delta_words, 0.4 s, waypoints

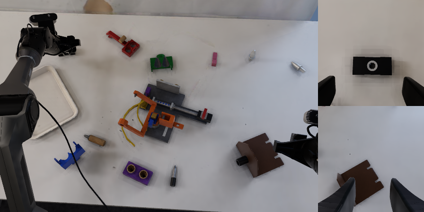R 315 624 207, 12 79 60, 99 -2 -17, 38. L -353 805 604, -7 87 49, 99 1 13, 77. Camera 873, -2 90 43, 100 2 0

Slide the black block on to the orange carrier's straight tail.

R right 0 close 1 L right 2 down 8 away 5 tipright 1 open 1
